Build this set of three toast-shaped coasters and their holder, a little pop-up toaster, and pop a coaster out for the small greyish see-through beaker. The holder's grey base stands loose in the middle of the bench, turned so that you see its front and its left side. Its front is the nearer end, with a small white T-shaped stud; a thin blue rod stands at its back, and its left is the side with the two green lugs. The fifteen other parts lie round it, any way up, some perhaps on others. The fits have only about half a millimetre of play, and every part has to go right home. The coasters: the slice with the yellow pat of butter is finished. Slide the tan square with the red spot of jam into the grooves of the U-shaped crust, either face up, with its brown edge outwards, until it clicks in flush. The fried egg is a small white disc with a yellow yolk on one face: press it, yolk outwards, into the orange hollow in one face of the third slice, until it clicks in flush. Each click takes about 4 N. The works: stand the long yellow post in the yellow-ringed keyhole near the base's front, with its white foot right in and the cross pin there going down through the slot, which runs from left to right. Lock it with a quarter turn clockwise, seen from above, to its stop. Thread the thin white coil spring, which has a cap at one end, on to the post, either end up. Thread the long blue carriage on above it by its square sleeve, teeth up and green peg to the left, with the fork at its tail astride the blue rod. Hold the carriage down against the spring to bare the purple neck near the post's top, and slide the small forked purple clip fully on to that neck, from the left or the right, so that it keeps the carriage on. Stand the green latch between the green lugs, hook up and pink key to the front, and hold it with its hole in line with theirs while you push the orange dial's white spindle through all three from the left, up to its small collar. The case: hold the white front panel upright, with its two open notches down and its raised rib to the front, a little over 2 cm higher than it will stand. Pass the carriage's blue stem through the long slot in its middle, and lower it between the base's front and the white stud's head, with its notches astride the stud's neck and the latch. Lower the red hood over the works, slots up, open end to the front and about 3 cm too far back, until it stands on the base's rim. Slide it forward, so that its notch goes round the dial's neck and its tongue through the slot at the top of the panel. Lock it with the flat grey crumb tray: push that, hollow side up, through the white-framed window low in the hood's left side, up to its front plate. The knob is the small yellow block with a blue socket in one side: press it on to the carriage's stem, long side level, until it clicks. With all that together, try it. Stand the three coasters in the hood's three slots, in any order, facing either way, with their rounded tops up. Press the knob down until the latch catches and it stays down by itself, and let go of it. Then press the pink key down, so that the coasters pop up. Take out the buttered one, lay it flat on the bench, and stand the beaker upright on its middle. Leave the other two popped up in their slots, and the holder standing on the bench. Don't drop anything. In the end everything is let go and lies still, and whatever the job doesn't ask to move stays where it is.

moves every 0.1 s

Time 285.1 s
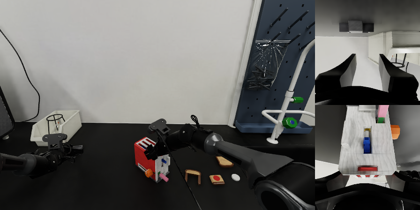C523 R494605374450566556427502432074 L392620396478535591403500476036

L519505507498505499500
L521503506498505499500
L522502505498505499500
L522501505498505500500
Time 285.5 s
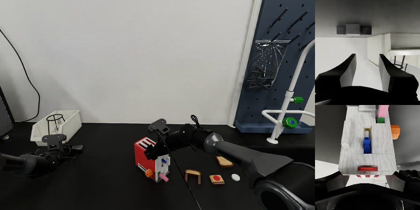C523 R494605374450566556427502432074 L392621396478535591403501476036

L522501505498505500500
L522501505498505500500
L519501504498504500500
L516501503499503500500
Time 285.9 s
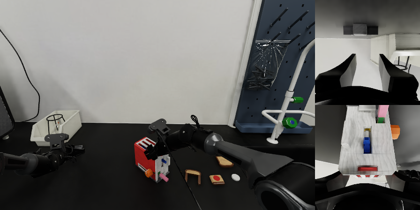C523 R494605374450566556427502432074 L394621397480536591403501478036

L509501502
L503500501
hold
hold
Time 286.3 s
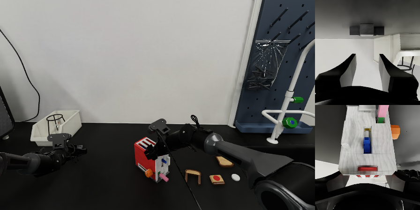C523 R494605374450566556427502432074 L397622397481537591402500480036

hold
R500501499 L499508500
R501501499 L500515500
L500517501
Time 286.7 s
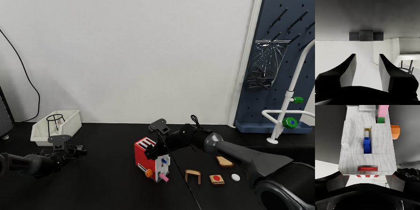C523 R494605374450566556427502432074 L396625397481538591402500479036

L501514501
R501501499 L502511501
R502501498 L503508501501501500500
R502501499 L502504500
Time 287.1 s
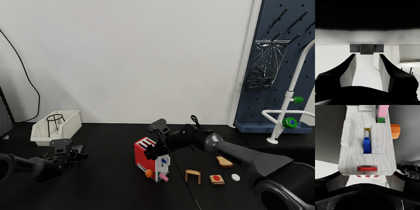C523 R494605374450566556427502432074 L397629397481538590402500479036

R502501498 L502504500
R502500498 L501505500
R502501498 L501507500
R502501498 L501506500
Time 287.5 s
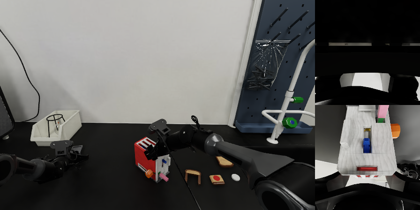C523 R494605374450566556427502432074 L397631397481538590402500479036

R501500498 L501503500
R501500499
hold
L501498500
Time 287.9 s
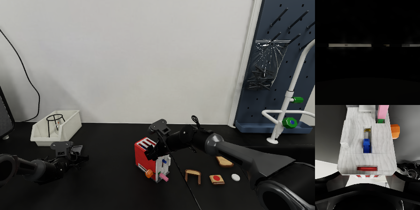C523 R494605374450566556427502432074 L397632397481538590402500479036

L501498500
hold
hold
hold
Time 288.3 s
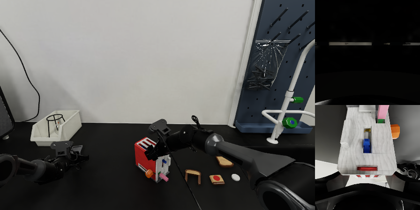C523 R494605374450566556427502432074 L397631398481537591402501480036

hold
hold
L500500499500500500464
L500500500500500500464
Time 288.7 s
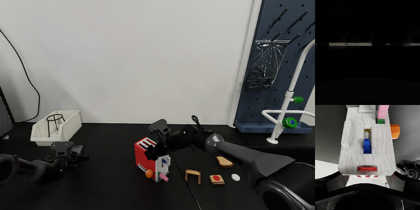C523 R494605374450566556427502432074 L397632397481537591402501480021

L500499500500500500478
L500499500500500500481
L500500500500500500481
L500500500500500500481
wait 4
L500488500
L500477499
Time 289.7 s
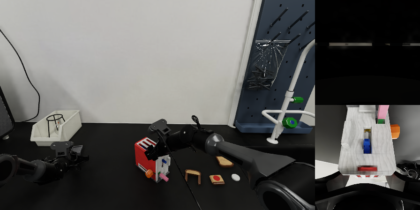C523 R494605374450566556427502432074 L397631397482538591402500480020

L509461495502502500490
L517449490504503501490
L527457485505506502490
L534469482504509503490
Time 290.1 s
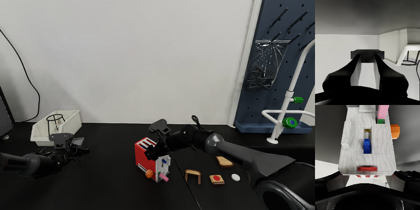C523 R494605374450566556427502432074 L403617394485534593401500484020

L531482484502509503490
L532488484502511504490
L534489483503513504490
L535490482503514504490
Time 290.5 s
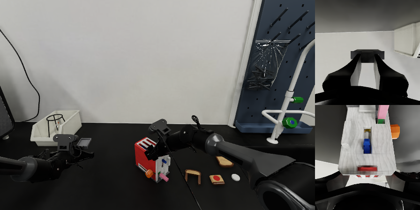C523 R494605374450566556427502432074 L414614388497533594400496498020

L538493481503515503490
L539495481503515503490
L539497480503515502490
L539500480502515501490
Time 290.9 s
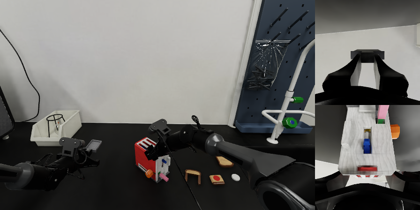C523 R494605374450566556427502432074 L426613382511531594401493514020

L539501480501515501490
L538503481501515500490
L538505481500515500490
L538507480500515499490
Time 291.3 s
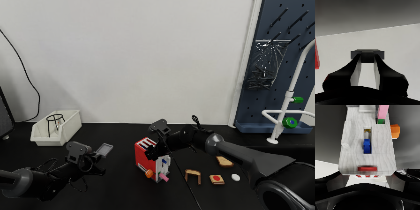C523 R494605374450566556427502432074 L441613374529531590406491534020

L535508482499514499490
L535510481499515498490
L536512481498515498490
L531512483498514498490
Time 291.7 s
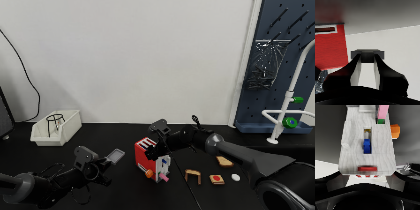C523 R494605374450566556427502432074 L453615367546531583414491551020

L531516484497514497490
L528519485496514497490
L524521486495512497490
L519523489494508498490
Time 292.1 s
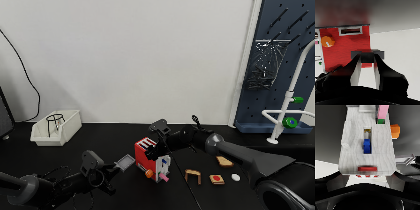C523 R494605374450566556427502432074 L463618361560531574424494565020

L513523493494505498490
L509523495494502499490
L506521497494501499490
L505518498495500499490
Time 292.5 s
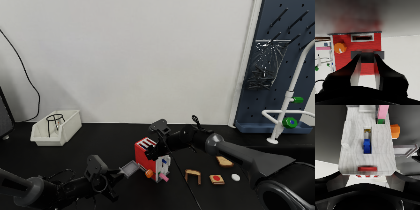C523 R494605374450566556427502432074 L467622358564534569428496569020

L504517499495500499490
L503516500496500499490
L502515500496499499490
L503514501496499499490
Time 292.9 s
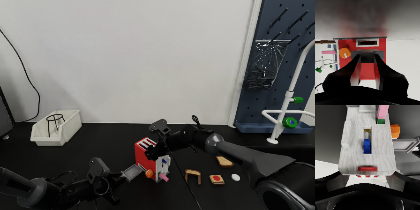C523 R494605374450566556427502432074 L469625357566536566430498571020

L502512502497499499490
L500511503497498499490
L498509504498498499490
L498507504498498499490
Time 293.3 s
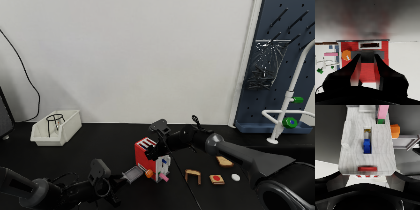C523 R494605374450566556427502432074 L470626356566537565430499572020

L497507504498498499490
L497507505498497499490
L497505505499497499490
L497502504
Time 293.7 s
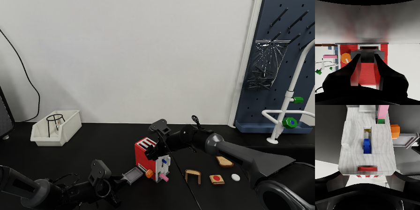C523 R494605374450566556427502432074 L470628357565538565429500571020

L498500503
hold
hold
hold
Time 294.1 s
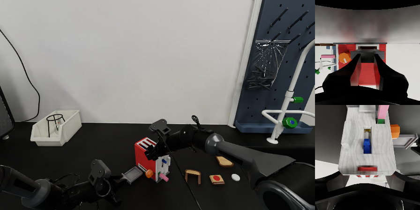C523 R494605374450566556427502432074 L469628357565537566429500570020

hold
hold
L502501501
L504503503500501499490
L505503503
